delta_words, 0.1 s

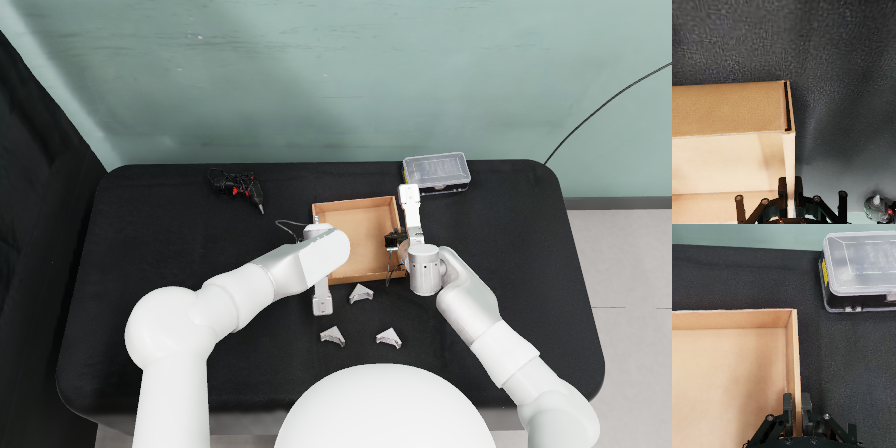R 144 1147 608, -8 71 70, 99 0 12, 8. L -52 1150 589, -6 87 50, -99 0 -11, 6. Camera 1186, 0 88 48, 100 1 0

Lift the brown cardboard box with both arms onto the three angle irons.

R left 1 up 7 near 2 tipaway 0 close 8 L up 8 tipaway 0 close 6
